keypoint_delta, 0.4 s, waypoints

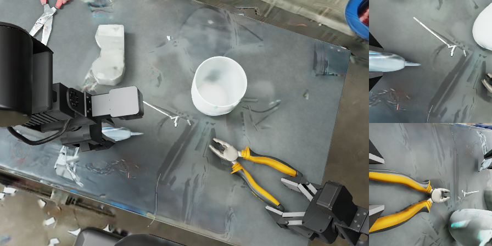R 253 838 80, -63 67 39, 52 0 85, 56. L -84 820 196, 34 94 3, 10 0 -99, 26. Camera 860, 8 96 26, 100 -8 0

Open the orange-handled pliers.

R515504530490500463488501500 L500500500497500526503500474
